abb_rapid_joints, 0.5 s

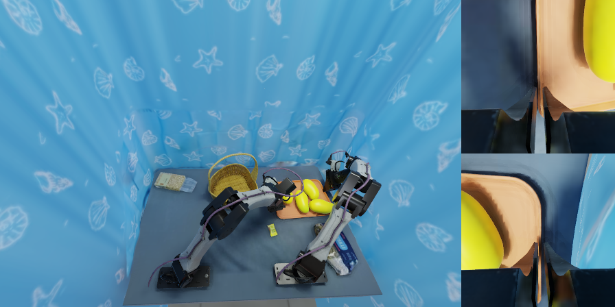R joints -39 136 111 -62 -25 -41, 375 -471 24, 30 30 -91, 9 -95 -28, 7. L joints -57 126 93 -33 -11 -62, 275 -181 22, 38 -21 -90, 8 -96 26, 7. Camera -122 57 893, 66 -2 -75, -3 -100 1
T_ROB_R: MoveAbsJ [-39.4,136.4,111.3,-62.1,-24.6,-41.2], vmax, fine, tool0;
T_ROB_R: g_MoveTo 6.6;
T_ROB_L: MoveAbsJ [-56.7,126.4,92.6,-33.1,-11.4,-62.1], vmax, fine, tool0;
T_ROB_L: g_MoveTo 7.1;

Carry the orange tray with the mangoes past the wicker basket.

T_ROB_R: MoveAbsJ [-39.2,136.3,108.0,-58.7,-24.6,-41.1], vmax, fine, tool0;
T_ROB_R: g_MoveTo 5.3;
T_ROB_L: MoveAbsJ [-56.9,127.4,91.4,-31.0,-11.5,-62.3], vmax, fine, tool0;
T_ROB_L: g_MoveTo 6.3;
